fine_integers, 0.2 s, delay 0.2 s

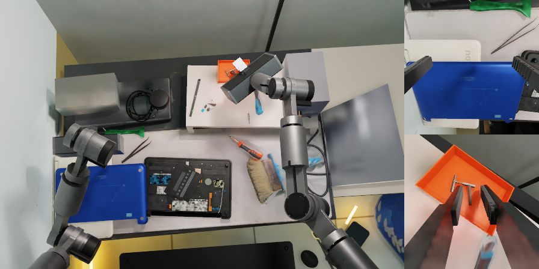R 672 -127 97, 51 19 -84, 54 -83 15, 21. L 444 280 127, 11 5 -99, 0 -100 -5, 92. Camera 159 8 1310, 26 -1 -97, -7 -100 0
67160,-12670,9733,-28471,-9101,-8888,2101,44376,28036,12739,-30863,49,-1761,9200

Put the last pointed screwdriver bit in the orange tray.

67219,-12567,14033,-28466,-9095,-8917,2950,44276,28034,12523,-30899,-32,-1928,9200
